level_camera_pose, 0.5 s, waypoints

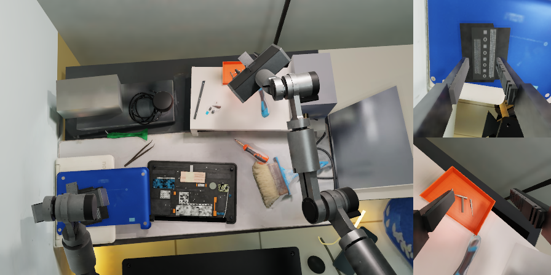R 111 1165 530, -13 81 57, 74 -30 60, 64. L -332 1197 138, -5 99 15, 97 1 25, 31. Camera 1310, 0 97 26, 100 0 0
R528791383487581557574470560064 L417799284495599515597501525031

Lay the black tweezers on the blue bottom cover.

R528793382487582556574471560063 L421800291495599516599503510030
